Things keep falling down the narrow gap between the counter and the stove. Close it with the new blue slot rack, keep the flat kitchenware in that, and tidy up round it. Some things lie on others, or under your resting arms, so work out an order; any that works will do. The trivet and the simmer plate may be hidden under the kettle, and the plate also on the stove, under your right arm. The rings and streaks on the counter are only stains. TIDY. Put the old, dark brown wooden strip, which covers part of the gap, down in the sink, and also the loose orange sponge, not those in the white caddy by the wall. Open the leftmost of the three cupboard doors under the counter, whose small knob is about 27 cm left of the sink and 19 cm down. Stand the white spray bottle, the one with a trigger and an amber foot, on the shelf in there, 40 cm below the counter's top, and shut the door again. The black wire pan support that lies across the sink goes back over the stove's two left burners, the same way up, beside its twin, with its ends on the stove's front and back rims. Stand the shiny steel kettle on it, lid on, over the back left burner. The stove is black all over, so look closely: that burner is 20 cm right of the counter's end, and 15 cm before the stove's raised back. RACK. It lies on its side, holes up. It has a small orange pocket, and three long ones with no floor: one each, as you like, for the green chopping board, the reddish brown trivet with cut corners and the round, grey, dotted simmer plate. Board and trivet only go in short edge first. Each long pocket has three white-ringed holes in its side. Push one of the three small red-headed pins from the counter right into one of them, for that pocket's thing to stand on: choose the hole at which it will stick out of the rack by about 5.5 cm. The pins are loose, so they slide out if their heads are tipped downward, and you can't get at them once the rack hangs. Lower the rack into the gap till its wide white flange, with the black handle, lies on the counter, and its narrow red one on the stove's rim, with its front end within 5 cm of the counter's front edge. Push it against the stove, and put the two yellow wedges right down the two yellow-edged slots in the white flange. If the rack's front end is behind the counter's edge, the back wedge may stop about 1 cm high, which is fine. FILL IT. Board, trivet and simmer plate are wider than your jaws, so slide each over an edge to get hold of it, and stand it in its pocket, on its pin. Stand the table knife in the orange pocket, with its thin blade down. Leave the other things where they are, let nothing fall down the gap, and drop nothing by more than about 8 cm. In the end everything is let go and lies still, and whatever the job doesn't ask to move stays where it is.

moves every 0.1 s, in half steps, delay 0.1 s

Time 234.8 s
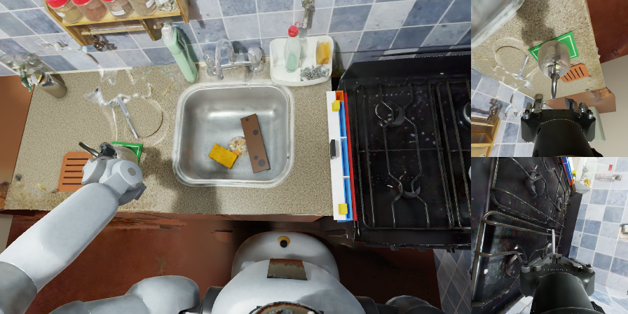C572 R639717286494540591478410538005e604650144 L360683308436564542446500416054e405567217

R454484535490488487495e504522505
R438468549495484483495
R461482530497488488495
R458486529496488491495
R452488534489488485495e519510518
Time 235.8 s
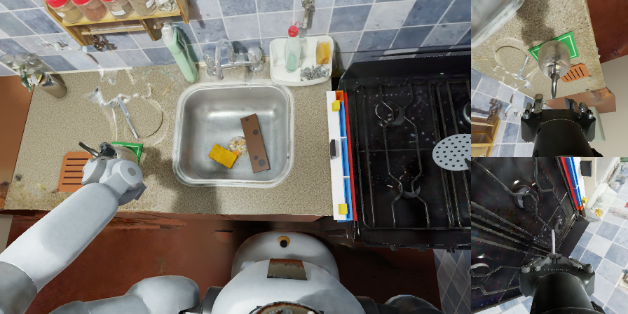C572 R615709303488558581445428543005e614653154 L360683308436564542446500416054e405567217

R433486541492484482495e540512550
R430480544495482483495
R457486527498488490495
R457488526497490488495
R448492531495488483495
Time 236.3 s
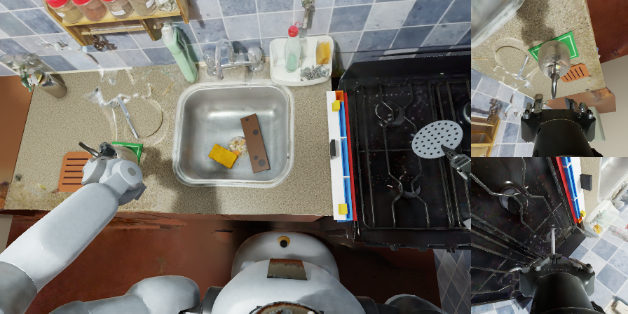C572 R603707311488564576431440541005e623653166 L360683308436564542446500416054e405567217

R426486541495480483495
R457492526498488490495
R457490526500490489495
R447494530495488483495
R427490538496482480495
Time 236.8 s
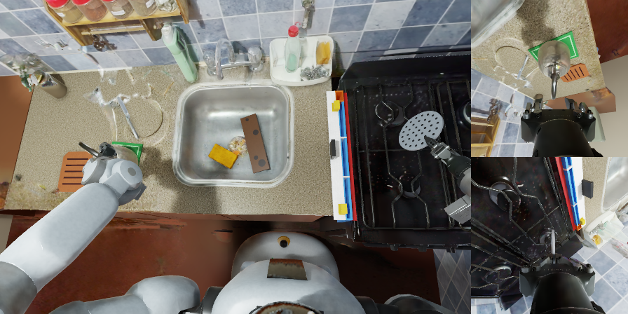C572 R590705319489569571419452535005e631651181 L360683308436564542446500416054e405567217

R455490526498488490495
R456494524498488490495
R448496531496488482495
R432494539497484479495
R429496538498482481495
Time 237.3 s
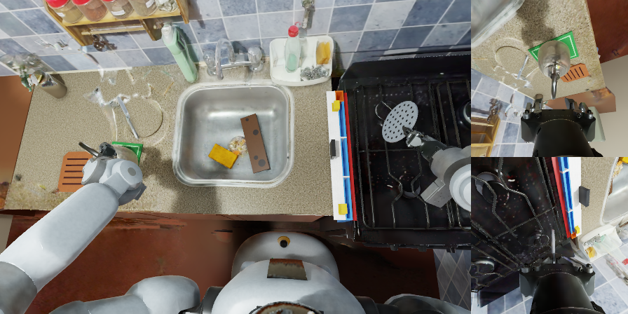C572 R574703327492573568409467524005e635648207 L360683308436564542446500416054e405567217

R432498539496484482495
R436500539496484480495
R436502539497484479495
R435506537497484479495
R438508534496486482495
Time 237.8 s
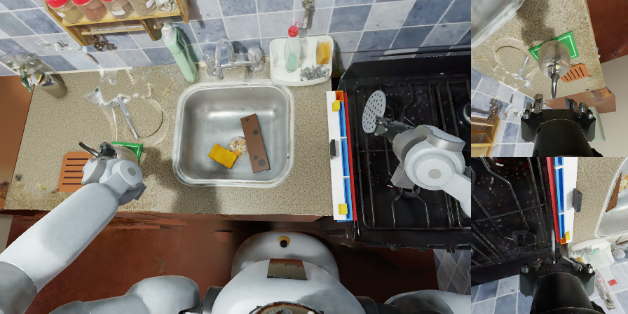C572 R560704335496576565402484513005e633644232 L360683308436564542446500416054e405567217

R444510531496486482495e466470598
R451512528497488484495e464470583
R462510523498492486495
R471508519499494487495
R482504514499496492495
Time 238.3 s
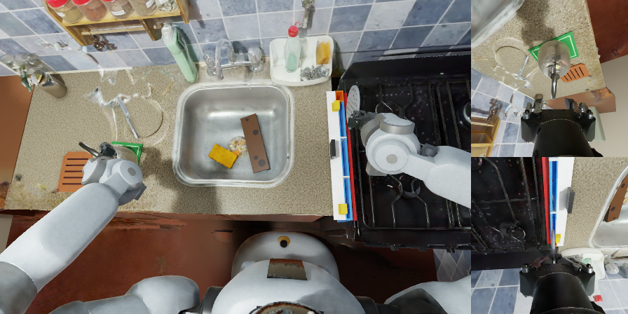C572 R548706341500578563400497504005e627640251 L360683308436564542446500416054e405567217

R491512508
R496518506
R496522502499498498495
R498520501e496492506
R498520501e496490506
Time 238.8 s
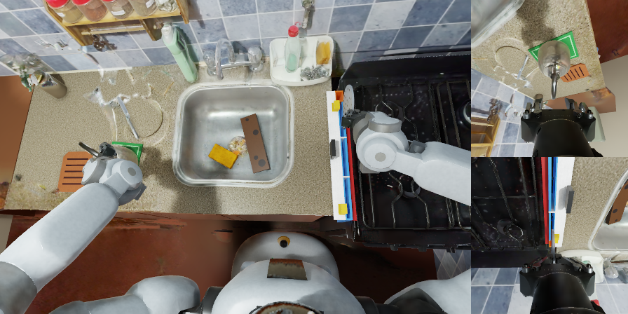C572 R547709342501578562400499502005e624640255 L360683308436564542446500416054e405567217

R499516503
R497516503
R497512503
R498506501
hold
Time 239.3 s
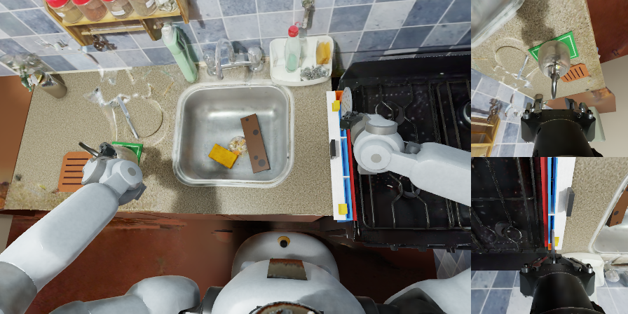C572 R547712342501578563400500502005e624639256 L360683308436564542446500416054e405567217

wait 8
R502508499500500500505
R502514499
R501518497
R501516497
R499510498
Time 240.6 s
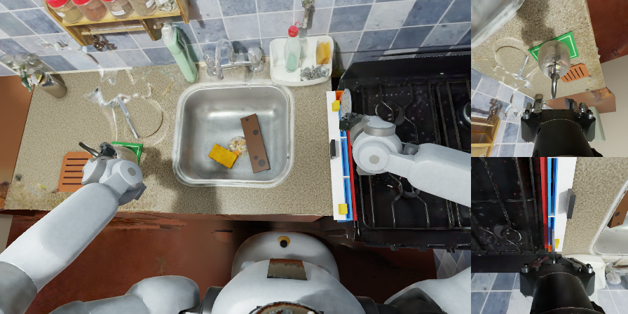C572 R547715342501578562400500503005e624640256 L360683308436564542446500416054e405567217

R499510498
R500512500
R499510498
R500510500
R499512503
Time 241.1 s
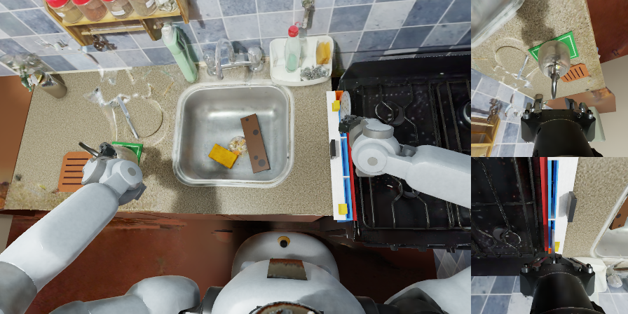C572 R547717342501578563400500503005e624641256 L360683308436564542446500416054e405567217

R500512500
R500504500
Re499490503
Re498490501
R499496503
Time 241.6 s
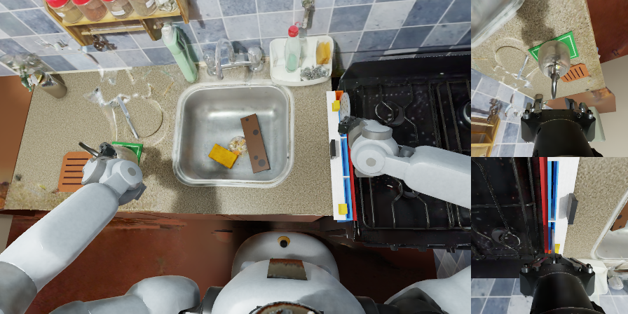C572 R547719342501578562400500503005e623641257 L360683308436564542446500416054e405567217

hold
hold
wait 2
R500510500
R500522500
R501536497
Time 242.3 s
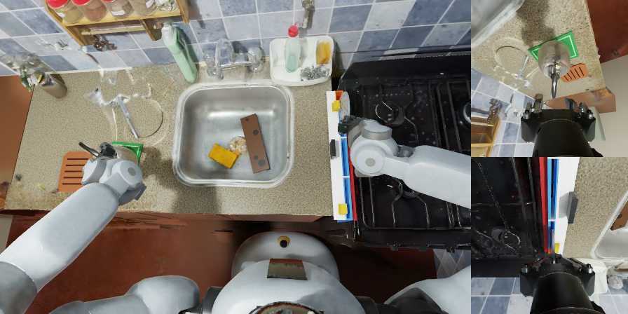C572 R547720342501578563400500502005e623641257 L360683308436564542446500416054e405567217

R501542497
R500540496
R498536496
R499528498
R501524497e495494509
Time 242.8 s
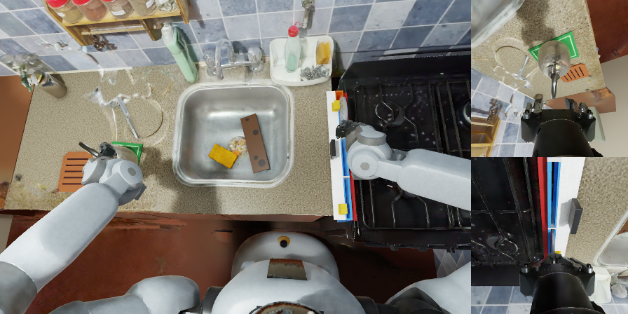C572 R547729342501578563400500502005e622643259 L360683308436564542446500416054e405567217

R501518497e493490510
R500514500
R501508502
R500512500
R500516500
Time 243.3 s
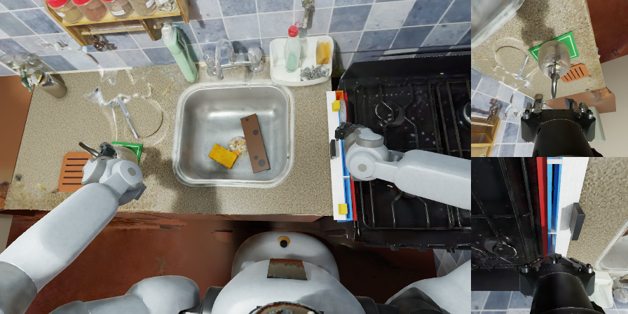C572 R547732342501578563400500502005e621643260 L360683308436564542446500416054e405567217

R499514498
R499508498500500500519
R499502498500500500519e497492503
R501502497500500500514e497490503
hold
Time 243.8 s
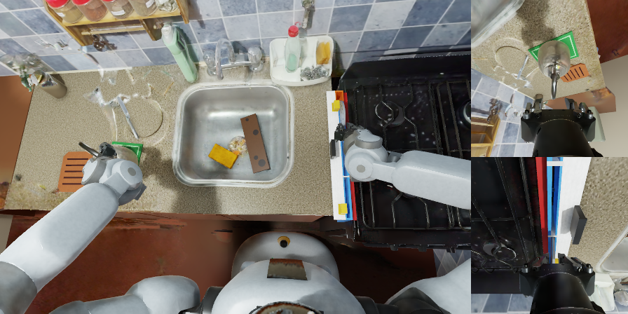C572 R547734342501578563400500503022e621643261 L360683308436564542446500416054e405567217

hold
hold
hold
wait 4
R503478481 L495510504502496510500
R505456461 L492518508505494522500
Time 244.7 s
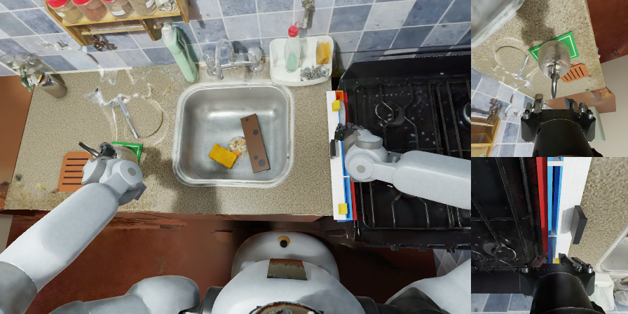C572 R547733340501578563400500503023e622642258 L359683309433561542447500415054e406567221

R502454464 L497524503500498520500
R524468470503496501500 L495522504500500515500
R549478468503492501500 L489518509503498516500
R559486465 L490522507503496516500
R557488466503496501500 L478512514504498514500e708520636
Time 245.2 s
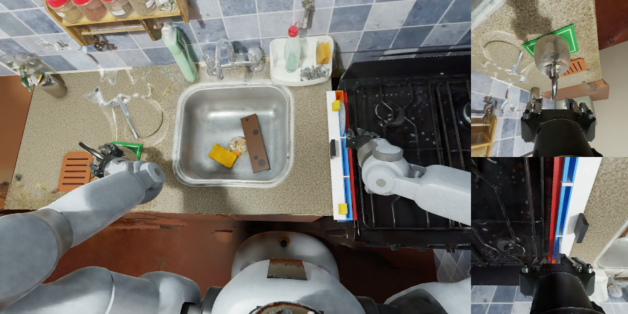C572 R555725332499577563400499499023e630641243 L358690309424552540450495413054e417568243

R560488467504494500500 L468510521503502512500e615534598
R566492462503496501500 L467514519499502507500
R540494476 L480510509
R542492475501498502500 L481510511
R553488470503494501500 L475512513
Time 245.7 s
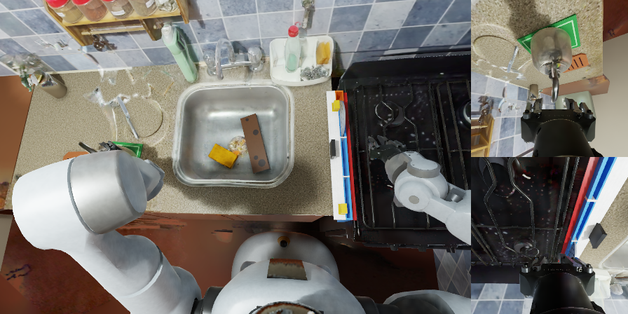C572 R566722324494576565400499492023e636646217 L352692313422547541450493414054e438573261

R570488465503496501500 L470516516
R542492477 L481508513
R542488477503500501500 L486504508
R550484469504496500500 L486506508
R566484462504498500500 L484510507
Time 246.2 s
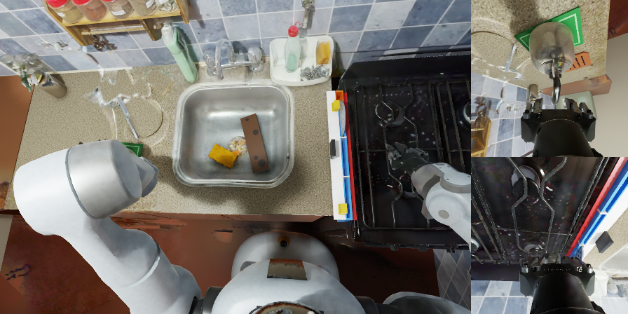C572 R579720317491574566401499487023e634652193 L347695316422547541450492414054e434575264

R542490477 L490506507
R544490476501500502500 L497502503500500500460
R554486468503496501500 L498502501500500500460
R573484462502500499500e460488415 L500502500500500500460
R548492475e480468454 L500500500500500500476
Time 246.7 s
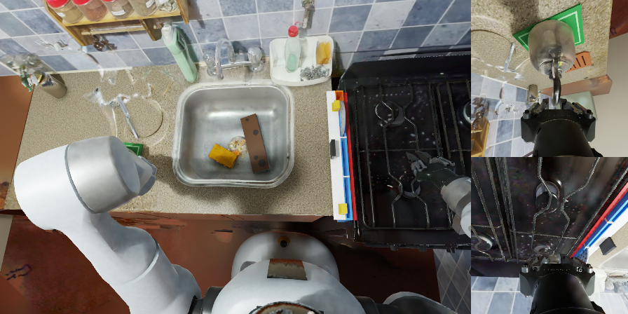C572 R590716309487572568402498483023e626657172 L346696316422547541450493414017e434576265

R550492474501500497500 L500486500500498500485
R554488463502496499500 L500470500500500500485
R567486459502500499500e463468440 L496460502503500501485
R549492472e478464466 L492460506504500505490
R542496475499500498500 L493462510504500505490e487482471
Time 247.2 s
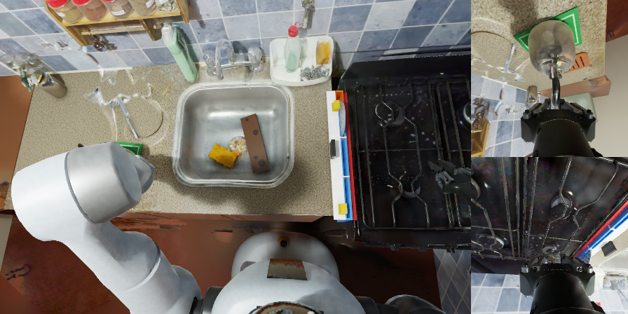C572 R601713301486571569402499480023e619651160 L347693315422549540450492414017e435573262

R533492477 L494466507e481482467
R539492479500500500500 L492466508
R530492483 L496470511
R528494485 L494472507
R521496489 L493472510e481488476
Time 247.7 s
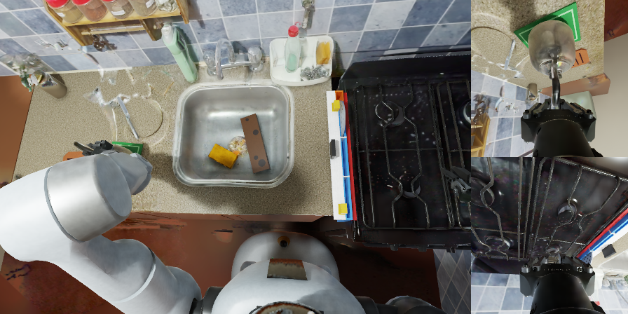C572 R607711297483571568403499478023e615648155 L347689315423549540450492414017e433571257

R519498489501500497500 L492474508e473488473
R519496489 L493474510505500502490
R521496489 L494472511506500504490
R520496491 L493474510
R515500494 L493476510e481494482
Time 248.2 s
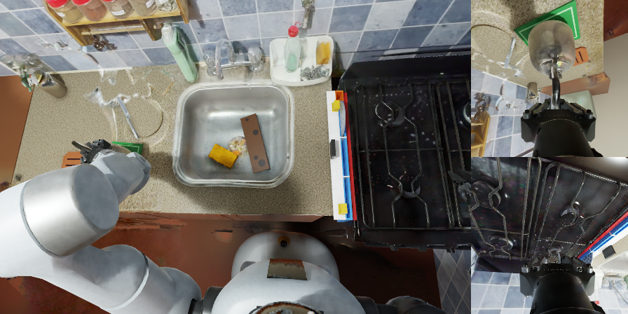C572 R610709294483571569403500477023e614647152 L347687315422549540450492413017e430569253

R509500496 L496478511e479494483
R507500497 L496482511
R506500499 L494480511
R506502499 L493482510
R506502499 L493482510
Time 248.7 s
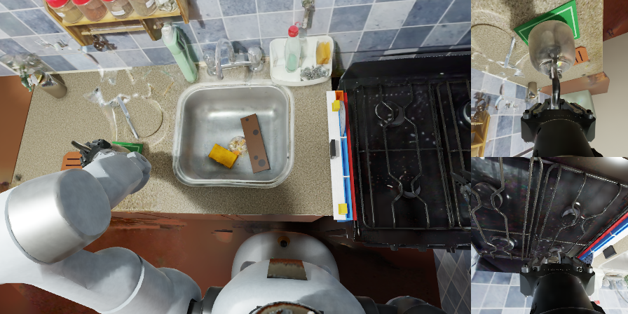C572 R610709294484571569403500477023e613647152 L347686315422548540451492413017e428569252

R505502498 L494486507
L496490506
L497494503
L499496503
hold
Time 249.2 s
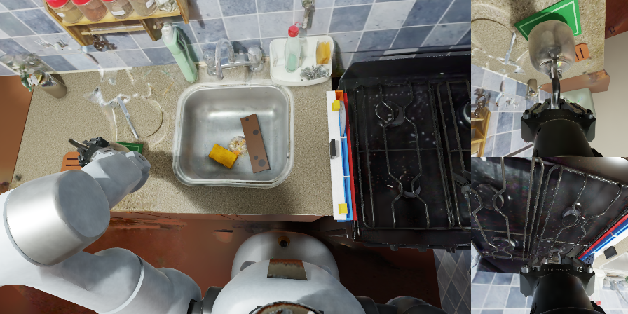C572 R611710294484571569403500478023e613647152 L346685316422547541451493413017e429568250

hold
L528488505497508499490
L557478510497514499490
L567480512497516499490
L565484509495516498490e485480441
L567480508495518498490e469480430
L568480510498516495490
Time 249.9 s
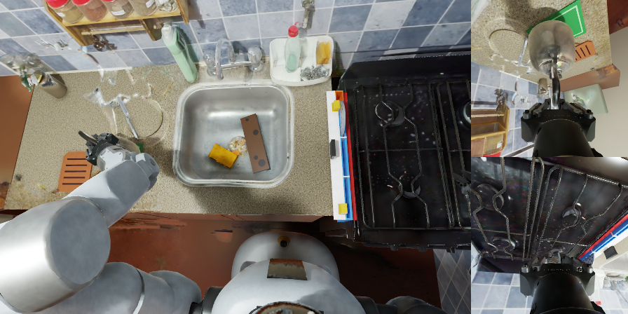C572 R611710294484571569403500478023e613647152 L362677320429548551438491422017e430564238

L568482510496518495490
L565476509495518498490e475490432
L563474509497518499490e455494432
L567478512498518496490
L570480511494520496490
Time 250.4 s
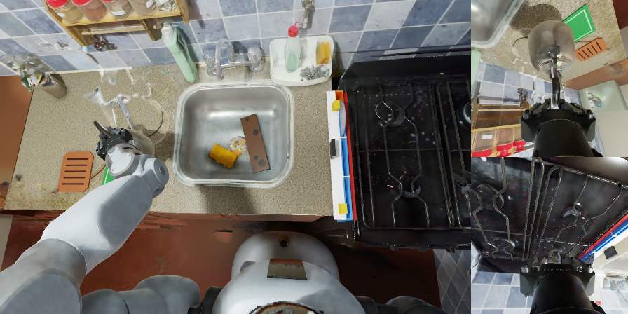C572 R611710294484571569403500478023e613647152 L377671323437551559428491432017e425561223

L566476510495520498490e456504441
L567474512497520499490e436510443
L573478512498520496490
L572478510497522499490
L569476509497522499490e453516462
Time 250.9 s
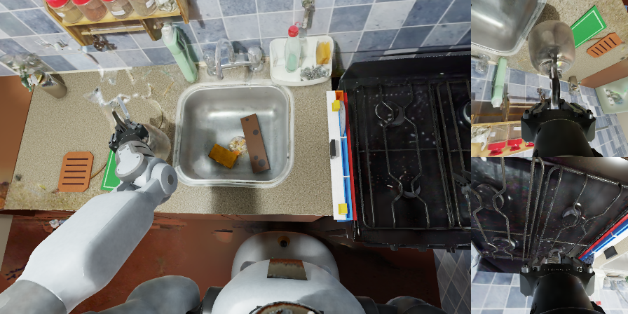C572 R611710294484571569403500478023e613647152 L393664325449553567417490445017e418562210

L572478510497522499490e440520467
L572480510498520496490
L572480510499522498490
L574480509500522500490
L573482507498522501490e465514489
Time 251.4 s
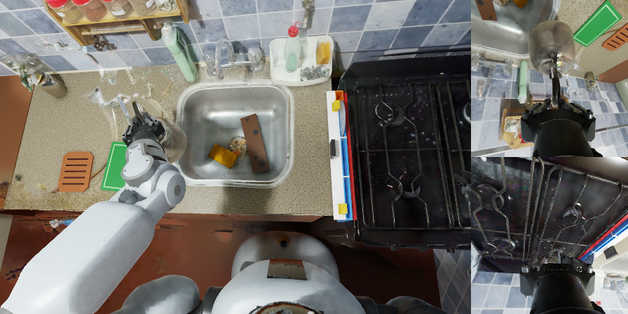C572 R611710294484571569403500478023e613647152 L410659328462554575409490460017e411565203

L572484505498522501490e460516494
L575484506499522498490
L576482508500522500490
L575486506500522500490
L578486507500524500490
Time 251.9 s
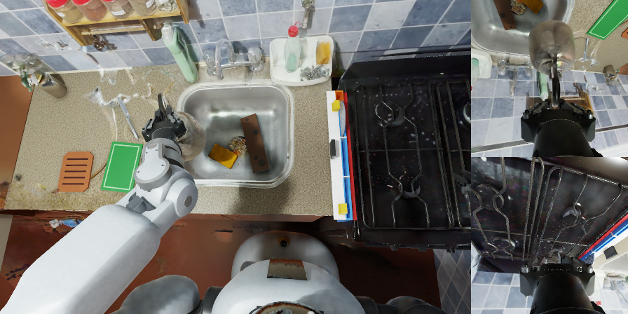C572 R611710294484571569403500478023e613647152 L429655329477555580403490479017e406567202

L575488506500522500490
L573488507502522499490
L578492507499522498490e482504519
L575494506499522498490e482504523
L575494506500522500490
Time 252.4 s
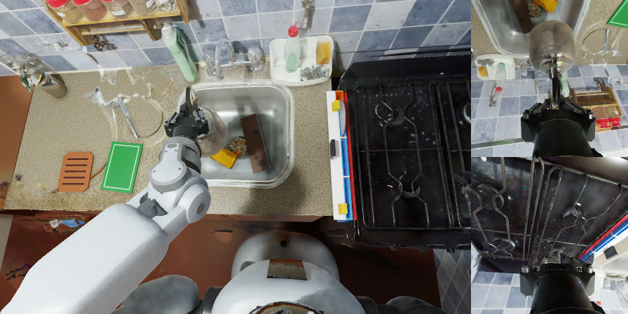C572 R611710294484571569403500478023e613647152 L447653331492555583400491497017e406567205

L578494507500522500490
L575496506500520500490
L573496507500520500490
L578498507500522500490e496500537
L576498508500522500490e495500539
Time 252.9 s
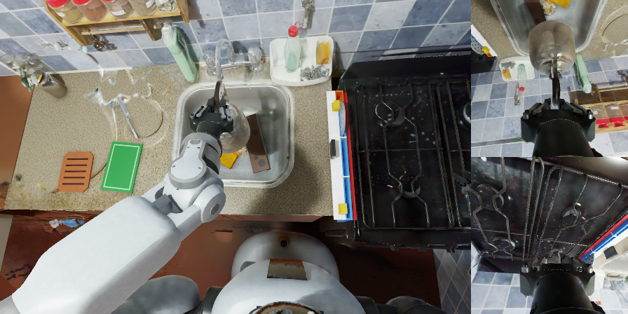C572 R611710294484571569403500478023e613647152 L463653332505555583401491512017e407566210

L576498508499520498490
L576500508499520498490
L574498509500520500490
L572500510502520499490
L577500510501520497490e504502549
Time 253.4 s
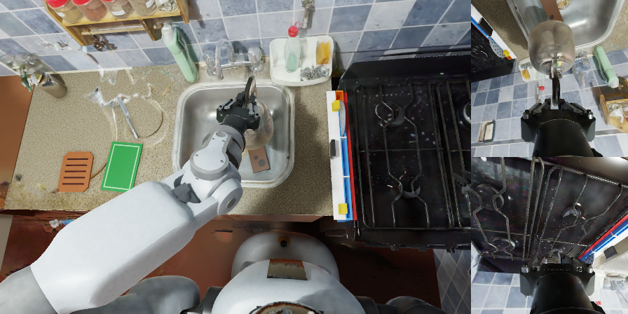C572 R611710294484571569403500478023e613647152 L481654334519555581405491529017e409565220

L573500507499520498490e500504550
L574500509499520498490
L577500510501520497490
L574500509501518497490
L574500509501518497490e506510554
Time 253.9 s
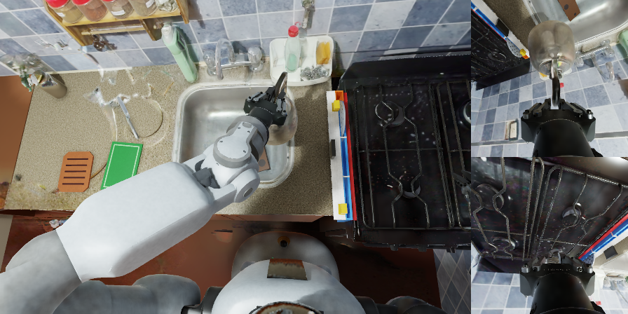C572 R611710294484571569403500478023e613647152 L499656337533555577411491545017e413566232

L577500510501518497490e502514560
L572500510500518496490
L572500510500518496490
L575502511500518496490
L574500509501518497490e508520558
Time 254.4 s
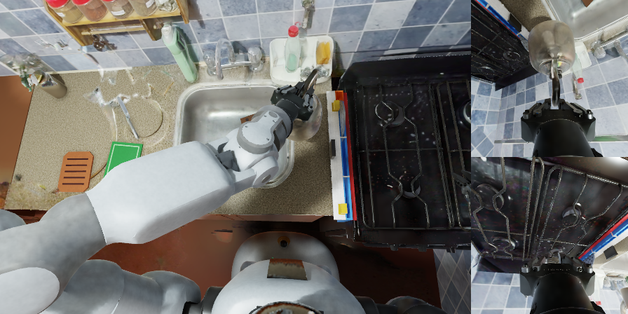C572 R611710294484571569403500478023e613647152 L517659339545555570419492558017e417568244

L572498510501518497490e503526562
L573502512500518496490
L570502511500516496490
L570502511500516496490
L575500511502518495490e508536562
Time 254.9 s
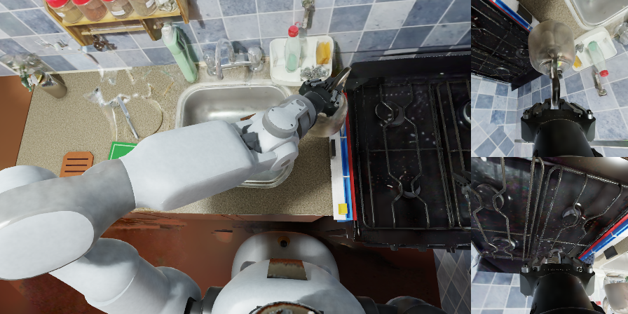C572 R611710294484571569403500478023e613647152 L534662341556554563429492570017e423573258

L572500510502516495490e500542565
L568502510499516494490
L572502510500518496490
L570502511500516496490
L568502511502516495490e512548556
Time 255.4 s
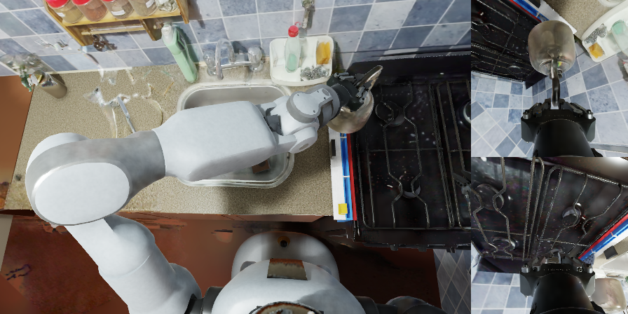C572 R611710294484571569403500478023e613647152 L552666344567552553441493580017e429581271

L569506513502516495490e506558563
L565506513499514494490
L567506512500516496490
L570508511500516496490e521554548
L565508513500514496490e515562550
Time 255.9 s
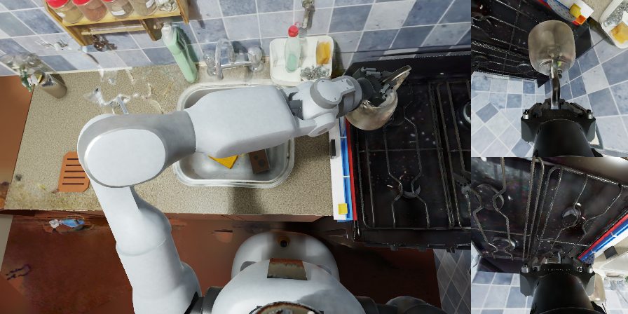C572 R611710294484571569403500478023e613647152 L569671346575551543454492589017e436592282

L563510514499514494490
L565512513501516493490
L560514513501516493490e525562537
L557518516502514495490e521570539
L560518517499514494490
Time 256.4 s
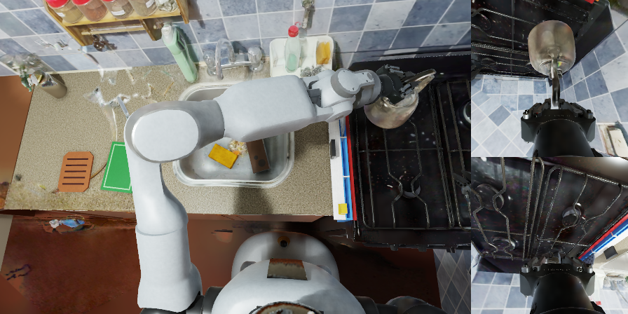C572 R611710294484571569403500478023e613647152 L586680348582548531470492595017e444609293

L561514510499514494490
L545518513499508494490
L528520514500504496490e499582529
L523518507498504496490
L514502503496502495490
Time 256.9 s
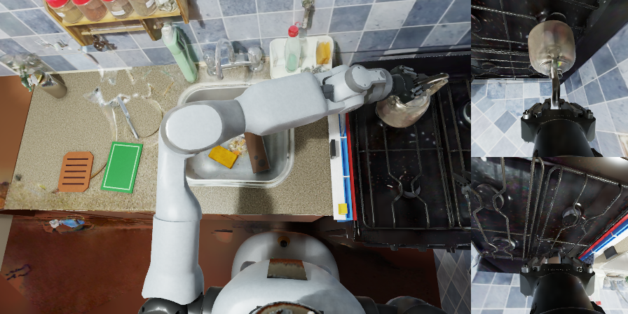C572 R611710294484571569403500478023e613647152 L595689349585547525477490597017e448624299

L506496504
L503502501e489534509
L504508498e487540510
L502504499
L501496502
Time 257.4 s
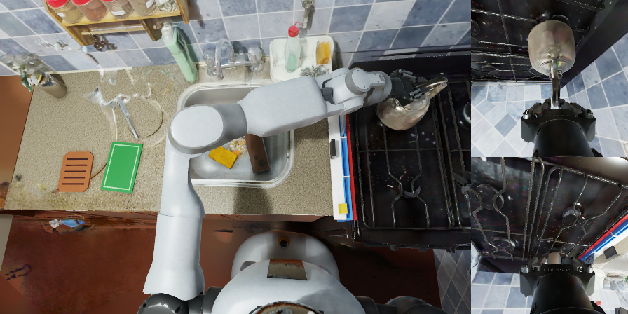C572 R611710294484571569403500478023e613647152 L596693350585547524477491597017e448632301

L501496502
L500500500e489528505
L499504498e489530505
L497504499495500498533
L497504497496500500533
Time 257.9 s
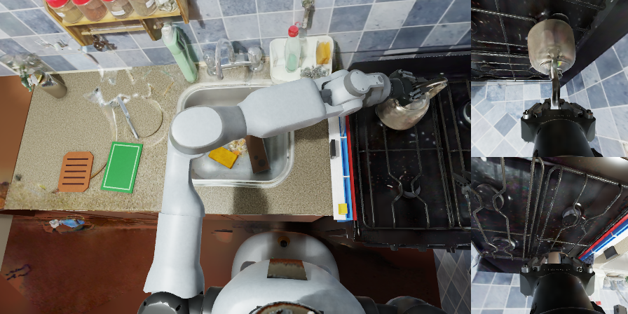C572 R611710294484571569403500478023e613647152 L596692350586545524477491597020e447636301

L494506496496500502528
L494512492496500502510
L494512492
L496512491
L497510493
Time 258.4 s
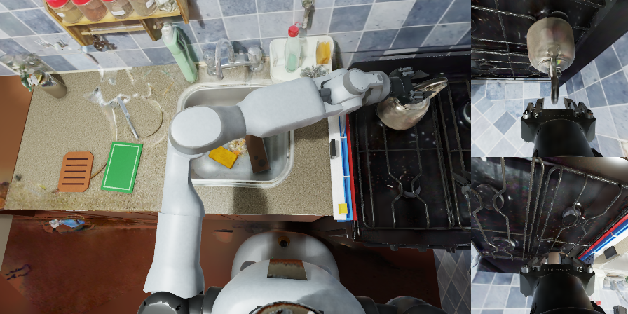C572 R611710294484571569403500478023e613647152 L596692350586545524477492597048e447636301

L498506495
L499504498
hold
hold
hold
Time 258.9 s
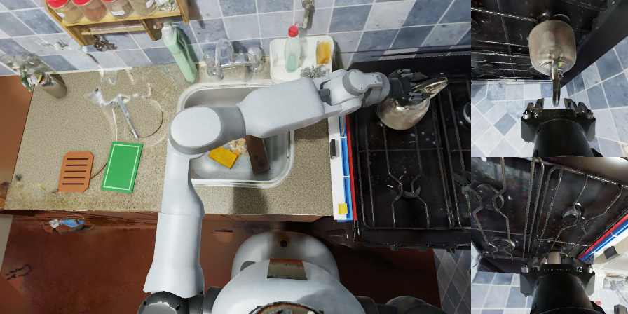C572 R611710294484571569403500478023e613647152 L596693350586546524477492597048e444635301

hold
L470478491
L439454481
L431446482
L441458476502502504500
L454474479
L448488490506504508500
